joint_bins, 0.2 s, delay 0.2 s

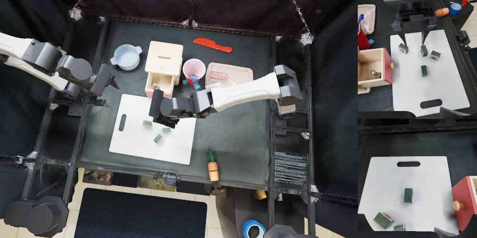R joints 14 116 94 -26 12 13, -91 46 115, 5 68 -73, 100 -8 0, 51. L joints -16 52 58 -52 -2 -2, -57 238 210, -15 -68 -72, -98 21 0, 74. Camera -294 -23 954, 23 1 -97, 9 -100 1

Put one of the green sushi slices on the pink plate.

128 149 161 112 127 129 177 128 128 128 128 128 128 255
